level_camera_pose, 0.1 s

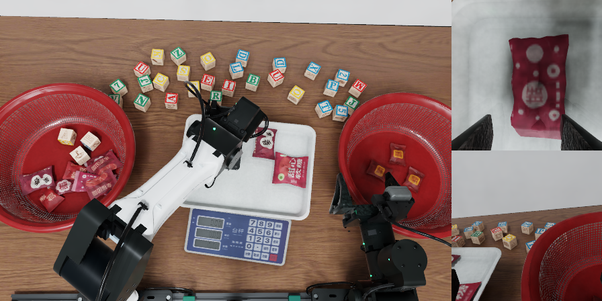R 305 727 215, -6 7 100, 99 9 6, 100. L 0 798 297, -9 93 35, 99 12 -6, 48. Camera 913, 4 94 35, 100 -4 0
R576682304494507600599509506100 L500700324491593535599512494048

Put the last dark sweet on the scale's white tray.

L499701324488593535599515495050
